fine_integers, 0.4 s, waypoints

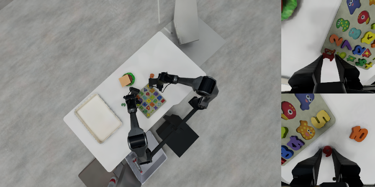R 331 -167 16, -1 0 -100, 76 -65 0, 27. L 368 97 37, -1 0 -100, -88 -48 0, 36. Camera 290 79 943, 9 -8 -99, -66 -75 0
33068,-16714,1623,28532,13146,-99,2706,36783,9689,3731,27045,-15968,-96,3552

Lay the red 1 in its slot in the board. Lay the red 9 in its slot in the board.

33068,-16714,1625,28551,13122,-84,2308,36519,9028,2921,27093,-15898,34,3090
